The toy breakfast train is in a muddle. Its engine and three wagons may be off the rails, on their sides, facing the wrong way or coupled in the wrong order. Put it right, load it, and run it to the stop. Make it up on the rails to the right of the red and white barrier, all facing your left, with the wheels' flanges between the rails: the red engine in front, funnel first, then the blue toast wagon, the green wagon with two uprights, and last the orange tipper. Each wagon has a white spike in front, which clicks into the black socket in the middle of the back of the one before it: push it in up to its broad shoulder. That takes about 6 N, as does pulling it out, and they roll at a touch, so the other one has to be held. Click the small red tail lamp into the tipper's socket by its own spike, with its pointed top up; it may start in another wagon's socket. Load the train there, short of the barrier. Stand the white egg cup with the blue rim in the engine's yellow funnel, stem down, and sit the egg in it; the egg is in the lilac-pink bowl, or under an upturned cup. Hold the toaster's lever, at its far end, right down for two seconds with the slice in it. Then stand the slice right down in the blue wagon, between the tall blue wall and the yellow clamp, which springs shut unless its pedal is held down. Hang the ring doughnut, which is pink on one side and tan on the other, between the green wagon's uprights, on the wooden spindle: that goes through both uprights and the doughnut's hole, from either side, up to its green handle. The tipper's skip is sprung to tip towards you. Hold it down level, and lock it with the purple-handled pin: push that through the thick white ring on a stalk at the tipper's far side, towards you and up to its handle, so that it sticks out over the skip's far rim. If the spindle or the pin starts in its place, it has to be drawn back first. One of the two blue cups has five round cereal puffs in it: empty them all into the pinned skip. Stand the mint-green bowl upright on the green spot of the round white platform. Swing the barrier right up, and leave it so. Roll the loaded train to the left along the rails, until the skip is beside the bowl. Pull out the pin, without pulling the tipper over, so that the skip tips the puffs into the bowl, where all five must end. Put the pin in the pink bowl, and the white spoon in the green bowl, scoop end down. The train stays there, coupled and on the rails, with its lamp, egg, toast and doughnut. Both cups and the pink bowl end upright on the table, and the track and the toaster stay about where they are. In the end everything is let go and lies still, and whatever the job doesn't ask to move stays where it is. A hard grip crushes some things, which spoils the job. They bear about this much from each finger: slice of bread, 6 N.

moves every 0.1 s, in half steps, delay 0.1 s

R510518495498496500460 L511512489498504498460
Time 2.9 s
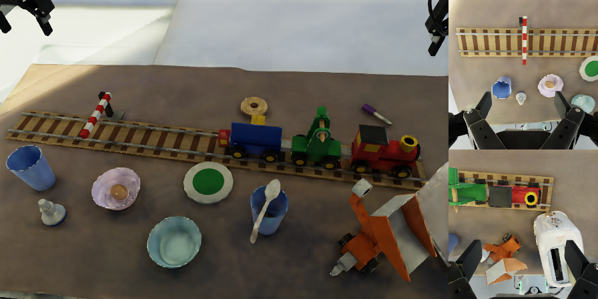C551 R605588374499600498599501490087e604537257 L401585395502600502599498484088e401539277

R521536490494494499460 L520524480496510498460
R538564481490488499460 L539544463494516497460
R552584477486482497460 L554558449494522495461
R570608472484478497460 L572572432491528493477
R582626469482474496460 L583580415491534489485
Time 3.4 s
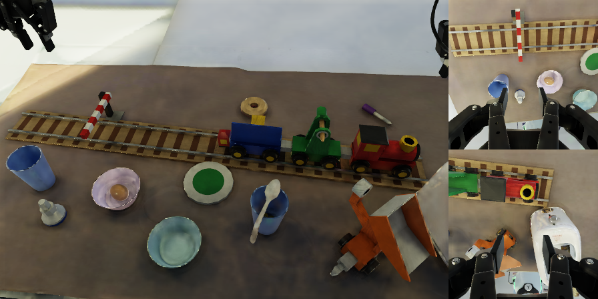C551 R609596370498600491600501495037e604537257 L405591392502600497597497477041e402539276

R585632465480472496471 L590588402491536487500
R583632465480472496485 L593594396493538487500
R569618466484476497500 L593598392493540485500
R556604469490482497500 L595600389493540485500
R536582473496488496500 L593600390492540483500
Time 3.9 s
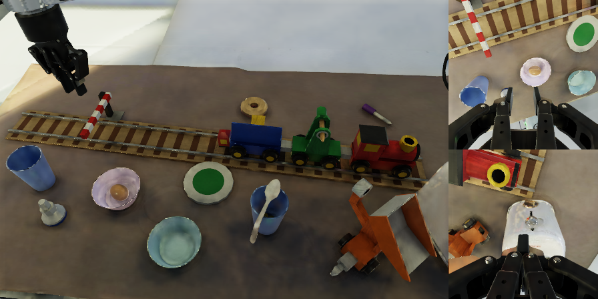C551 R623621364501597477600501509000e606538261 L422609377507599486589488456032e403537268

R524564476500492496500 L593600392492538483500
R515536483502494498500 L593598394494538480500
R513516489502494498500 L591598396494538480500
R513502493502494498500 L591596396494538480500
R514496497504496498500 L592594398494538478500
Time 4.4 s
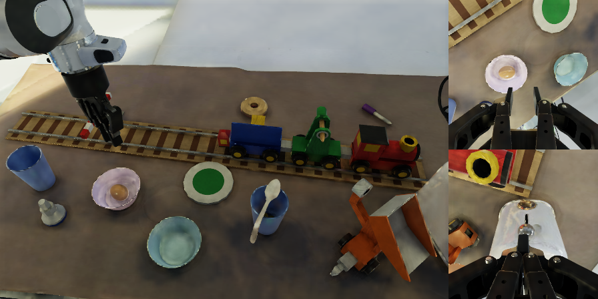C551 R625631361502597474599501512000e607538262 L440630360512596476573475437032e403537263

R514494497504496498500 L588590402496536478500
R514494497504496498500 L582584409496534480500
R514494497504496498500 L571574420498528482500
R514494497504496498500 L564564430498524482500
R514494497504496498500 L552552447499520484500
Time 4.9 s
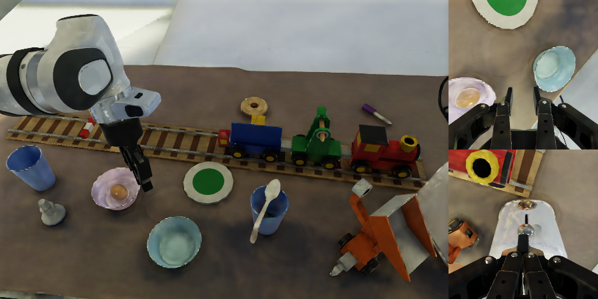C551 R625631361502597475599501512000e607538261 L455647344516593468554464424032e405537262

R512494495 L543542458499516486500
R505496494 L530526475499510490500
R501498494 L521514486499506494500
R497498494 L516506495
R498500496 L514502497
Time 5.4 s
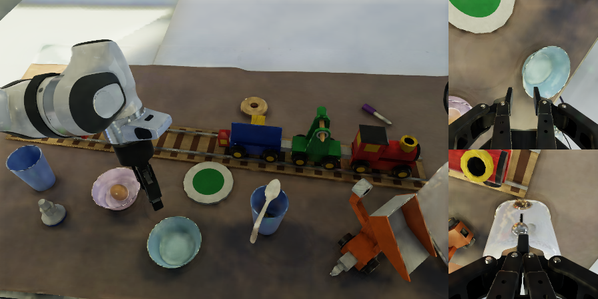C551 R627631361503597476599501514000e607538260 L460653337518592465546460421032e405537263

L514502497
L514502497
L514502497
L514502497
L514502497
L512502497
L508502497
L504502500
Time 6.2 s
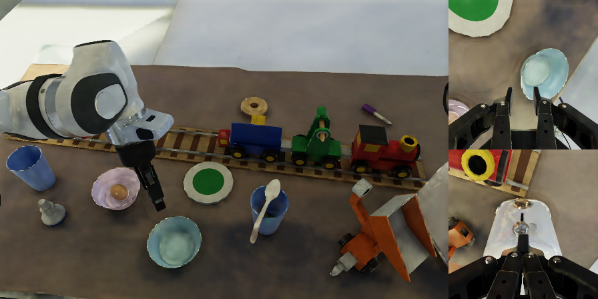C551 R626631360503597476599500514000e607538260 L461653337519592465545460420032e406537263

hold
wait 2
R503510492
R507520483
R507536483
R505548488
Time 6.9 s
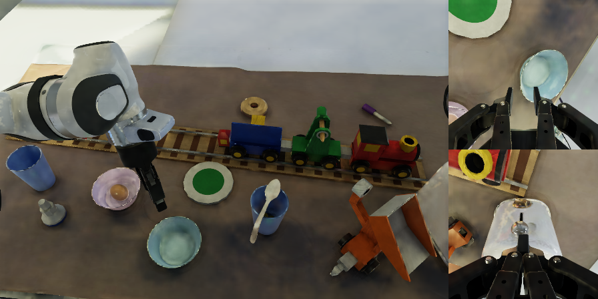C551 R627632359503597476599500514000e607538259 L462653337519592465545460420032e406537263

R501554492
R502558496
R502546496
R502546496
R502546496
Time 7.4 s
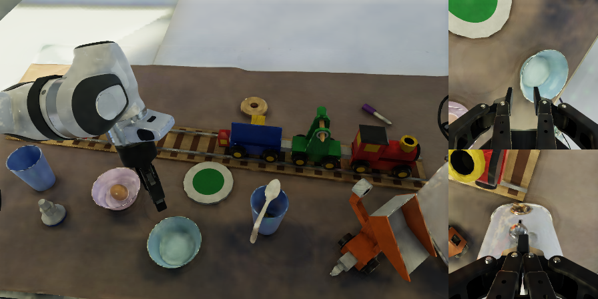C551 R627640358503598478599500514000e607538259 L462653337519592465545460420032e406537263

R502542496
R502546496494502501500
R502546496492502501500
R501550494492502501500
R501546494492502501500
